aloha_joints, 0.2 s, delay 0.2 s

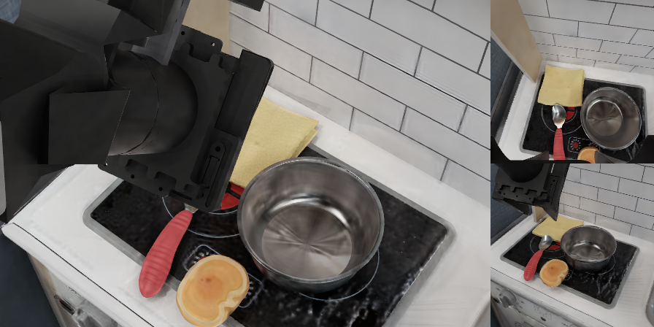R joints 9 76 58 -31 0 0, 332 54 141, 65 10 -76, 16 -99 1, 54. Camera 102 -170 596, 46 34 -82, 60 -80 0
[0.165, 1.332, 1.017, -0.539, 0.008, 0.000, 0.73]

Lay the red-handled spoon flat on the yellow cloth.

[0.240, 1.444, 0.900, -0.380, 0.023, 0.019, 0.64]
